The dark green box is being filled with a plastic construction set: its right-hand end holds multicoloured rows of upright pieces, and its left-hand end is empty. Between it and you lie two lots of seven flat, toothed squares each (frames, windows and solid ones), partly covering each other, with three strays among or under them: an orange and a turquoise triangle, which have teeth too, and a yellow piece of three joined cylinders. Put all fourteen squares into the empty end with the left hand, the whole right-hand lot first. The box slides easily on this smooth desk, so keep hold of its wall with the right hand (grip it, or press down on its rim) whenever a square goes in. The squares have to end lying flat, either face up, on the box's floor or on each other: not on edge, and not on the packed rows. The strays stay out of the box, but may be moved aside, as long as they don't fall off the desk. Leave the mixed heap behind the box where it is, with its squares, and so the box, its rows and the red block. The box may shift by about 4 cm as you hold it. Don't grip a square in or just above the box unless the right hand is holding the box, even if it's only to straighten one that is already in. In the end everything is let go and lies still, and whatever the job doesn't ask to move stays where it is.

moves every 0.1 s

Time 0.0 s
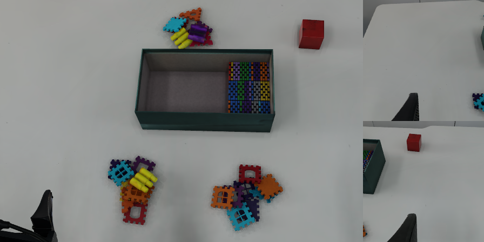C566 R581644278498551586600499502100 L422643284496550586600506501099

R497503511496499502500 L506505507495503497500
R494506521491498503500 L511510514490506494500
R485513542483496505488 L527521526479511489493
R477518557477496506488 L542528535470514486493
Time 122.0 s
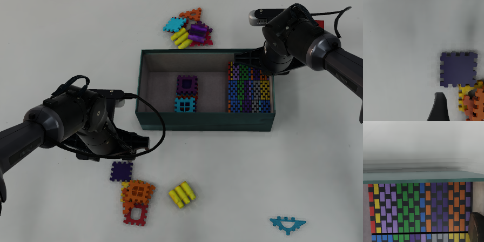C566 R530697363502597523600499494002 L446694315498600499600502493060

L495518494503501499500
L499508501503501499500
L500504501
L500502500
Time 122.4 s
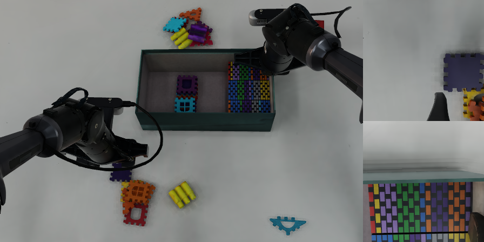C566 R530697363502597523600499494002 L446697314499600503600501493060

hold
hold
L500513498497501500500
L500524498495501500500
L501534497494501500500
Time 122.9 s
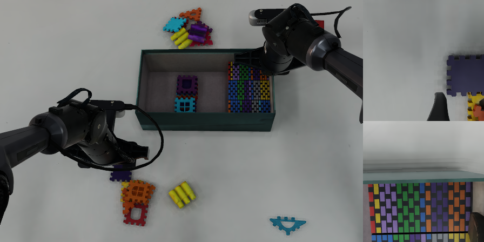C566 R530697363502597523600499494002 L445702314499600499600501492060

L501537497494500500500
L502530498496500499500
L502522500
L501513500
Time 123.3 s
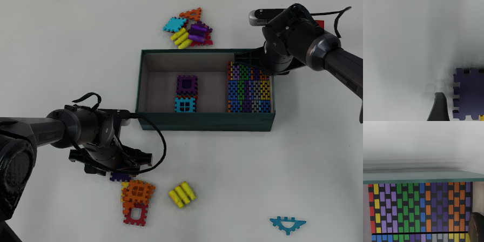C566 R530697363502597523600499494002 L445711313499600495600501491060

L501509500
L501506499
L501505499
L501503499
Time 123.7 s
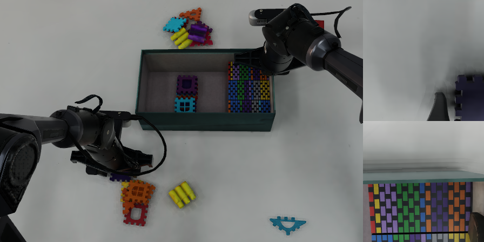C566 R530697363502597523600499494002 L446713313499600495600501491060

L501502499
hold
hold
L501500499500499500474
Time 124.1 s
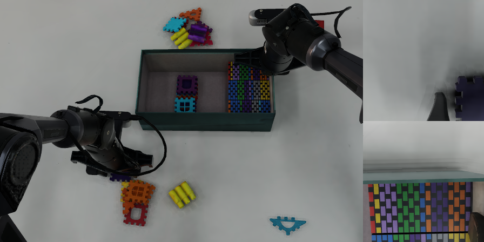C566 R530697363502597523600499494002 L446713313499600495600501491060

L501500499500499500474
L501500499500500500485
L500500499500500500489
L500500499500500500489
L500500499500500500489
L500491499
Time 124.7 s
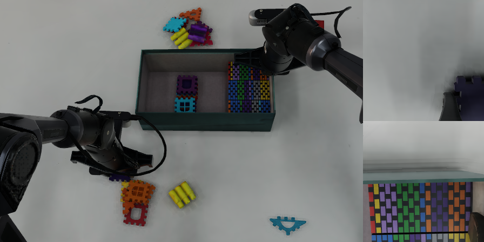C566 R530697363502597523600499494002 L445713313499600495600501491047

L500481499
L505467502
L509457505
L511461508
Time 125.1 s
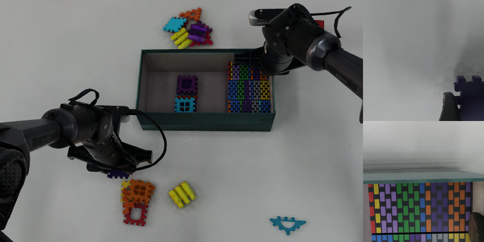C566 R530697363502597523600499494002 L447705313499600495600501492047

L510469509
L507481506
L504488505
L503491505
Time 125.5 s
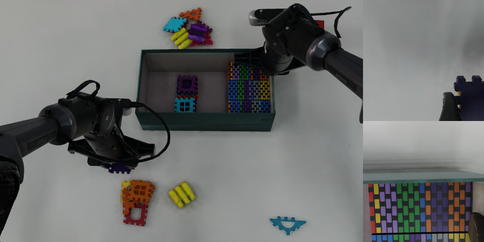C566 R530697363502597523600499494002 L448701314499600494600501492047

L502492505
L502492506
L502492505
L502494504
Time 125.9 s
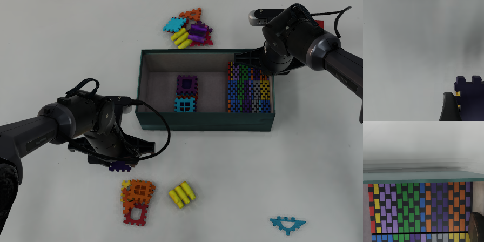C566 R530697363502597523600499494002 L449700315499600495600500492047

L501496502
L500499501
hold
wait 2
L505491506501500500490
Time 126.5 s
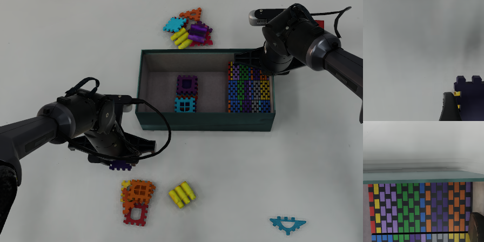C566 R530697363502597523600499494002 L449699315499600496600500492047

L510481511502499500490
L524468526503499499490
L535459536503499499490
L546467548504500499490
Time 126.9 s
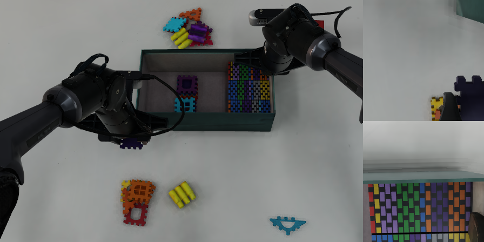C566 R530697363502597523600499494002 L458687325501600501600499493047

L550482552503500500490
L549497551502499500490
L546503549502499500490
L537511539
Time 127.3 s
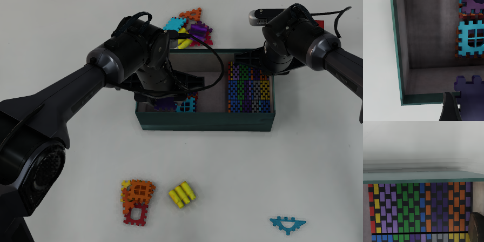C566 R530697363502597523600499494002 L474684341503600506600498493047

L530517531501499500490
L518535516
L509549506
L504554501
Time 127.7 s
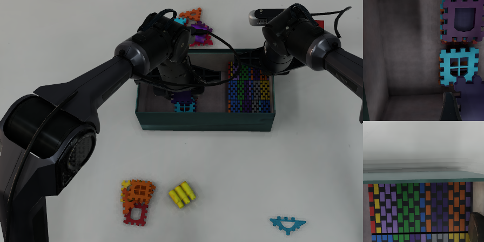C566 R530697363502597523600499494002 L482693348502600506600498494047

L502553499
L500541498
L500531499
L500520499
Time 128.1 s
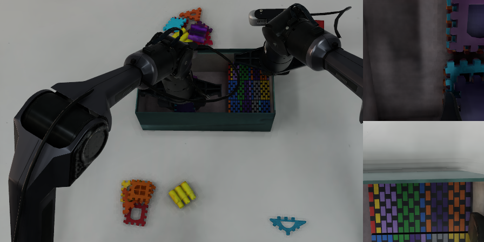C566 R530697363502597523600499494002 L482704348502600506600498494047

L500514499
L499511498500500501514
L499510498500500501511
L499510497499501501507
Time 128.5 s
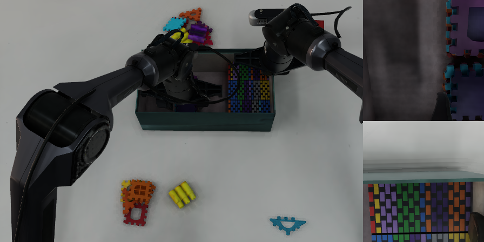C566 R530697363502597523600499494002 L482705348502600507600498494057

L498509497
L498509497
L499508498
L499505499
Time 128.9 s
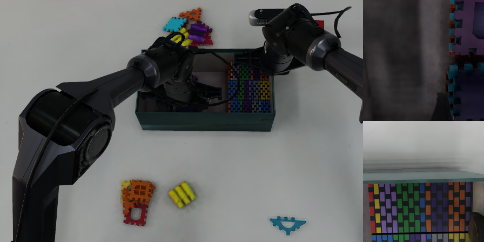C566 R530697363502597523600499494002 L482706348502600506600499494057

L499502500
hold
hold
hold
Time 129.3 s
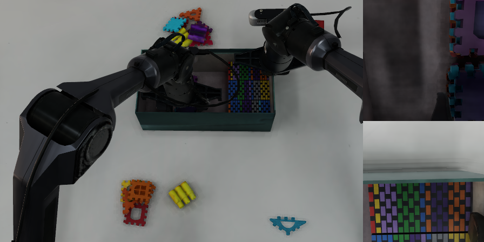C566 R530697363502597523600499494002 L482707347501600506600499493057

L500488500499499500500
L500475499498499501500
L499456498496499501500
L499438498494500501500
L494440488494501501500
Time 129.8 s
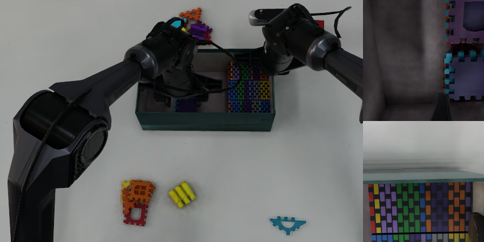C566 R530697363502597523600499494002 L481696347499600502600501493057

L488451476494501501500
L476472454491502502500
L467487438487503504500
L461495426485504504505
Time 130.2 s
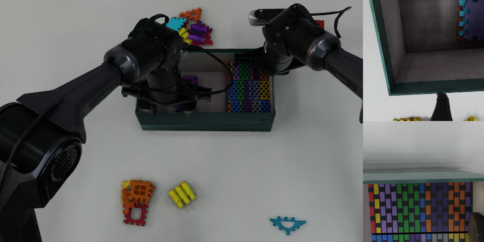C566 R530697363502597523600499494002 L474688333496600492599504489057

L460497423485504504505
L462497428486504503500
L465498433488504503500
L473507448490503502500
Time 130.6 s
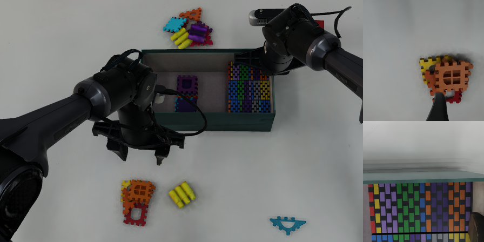C566 R530697363502597523600499494002 L460688310489597478598507483061

L481516461492502502500
L490518479496500501500
L496515491
L500508497
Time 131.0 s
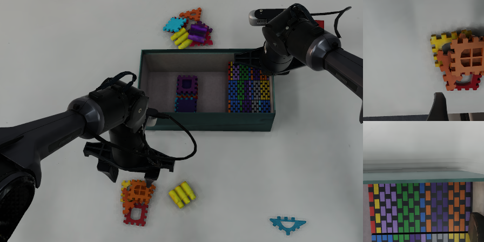C566 R530697363502597523600499494002 L456693303488596474598507481061

L500504498
L500502498
L500501498
L500501498
L500501498
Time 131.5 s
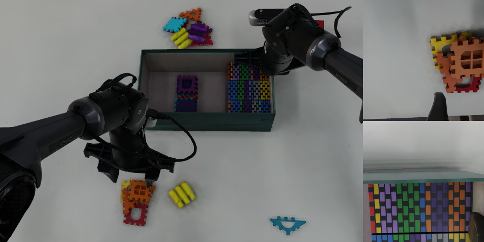C566 R530697363502597523600499494002 L456694303488596474598507481061

L500501498
hold
hold
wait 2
L501511499502498499500
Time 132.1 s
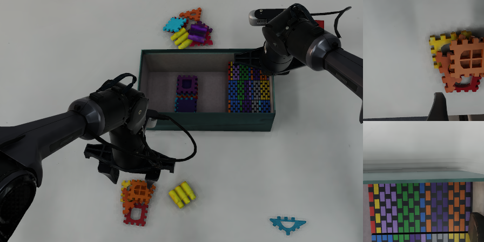C566 R530697363502597523600499494002 L456694302488596473598507481061

L502522498504496499500
L504532498506494499500
L505537500507493499500
L505530500505495499500
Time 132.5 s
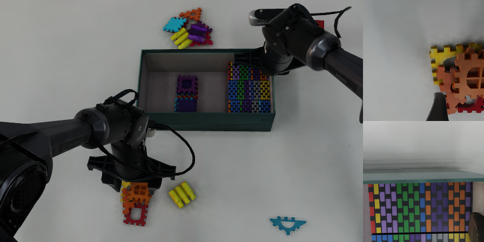C566 R530697363502597523600499494002 L456703301490597476599507487061

L504522500504498499500
L503513500
L503509500
L503506500
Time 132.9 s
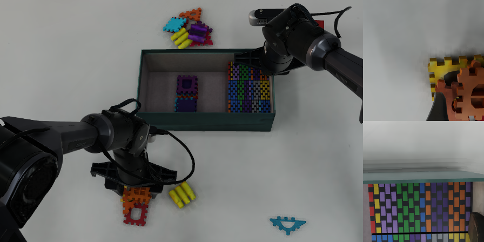C566 R530697363502597523600499494002 L456709301491597479599507489061

L502505500
L502503500
L503502500
L503501500
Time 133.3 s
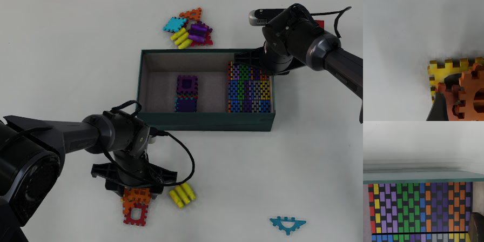C566 R530697363502597523600499494002 L456710301491597479599507489061

L503500500
L502500501
L502500501
L502500501
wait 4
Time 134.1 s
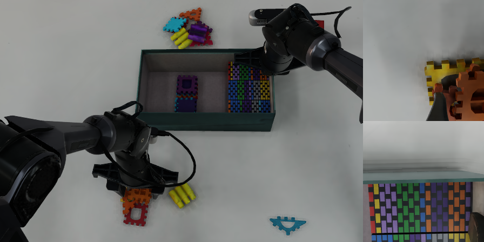C566 R530697363502597523600499494002 L457710301491597479599507489061

L500500500500500500473
L500500500500500500473
L500500500500500500485
L500500500500500500488
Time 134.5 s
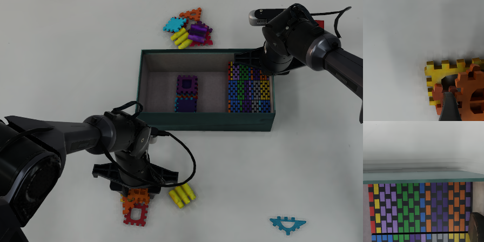C566 R530697363502597523600499494002 L457710301491597479599507489047

L500500500500500500488
L500500500500500500488
L500491501
L501483502
L503471505501500499490
L506461510504499498490
L507465512505499498490
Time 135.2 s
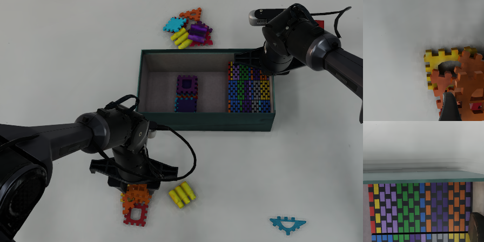C566 R530697363502597523600499494002 L458703302492598481599506490047

L506472510505499499490
L503483507503500499490
L502489505
L500493504
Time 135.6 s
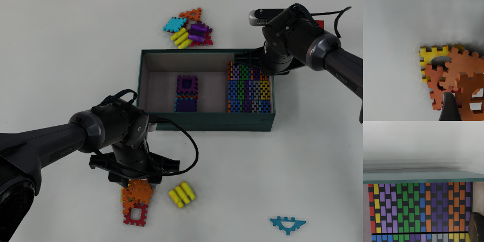C566 R530697363502597523600499494002 L459699303494598482599505491047

L500493504
L500493504
L500494504
L500495504
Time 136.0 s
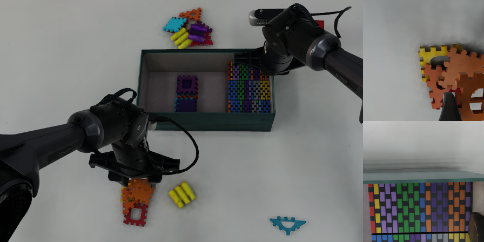C566 R530697363502597523600499494002 L459698303494598483600505491047

L500497503
L499498502
hold
hold
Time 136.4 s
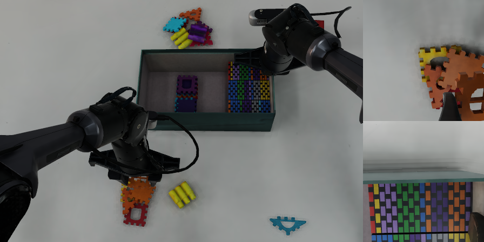C566 R530697363502597523600499494002 L459697304494598484599505491047

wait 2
L505493511501500500490
L509486522502500499490
L516475545504499498490
L521469560504499497490
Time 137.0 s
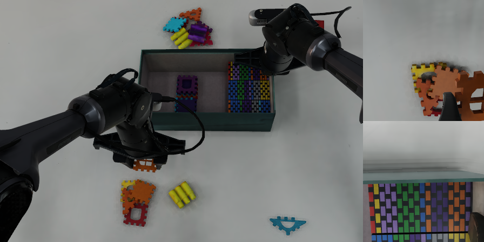C566 R530697363502597523600499494002 L463692311496599487600503491047

L525475572504499497490
L527484577504499497490
L528495578506499496490
L528501578508499494490
